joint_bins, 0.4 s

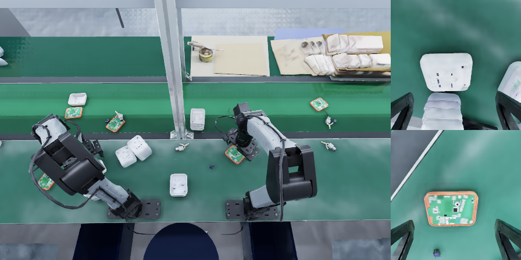R joints 9 87 53 -58 0 54, 235 -193 53, -2 0 -100, -70 -71 2, 98. L joints 47 98 67 -70 -1 11, 171 419 69, -13 -11 -98, 58 -81 1, 98. Camera -103 -5 866, 47 0 -88, 1 -100 1

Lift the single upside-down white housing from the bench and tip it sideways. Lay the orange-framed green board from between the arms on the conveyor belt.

128 130 124 133 128 128 255 128 130 124 133 128 128 255
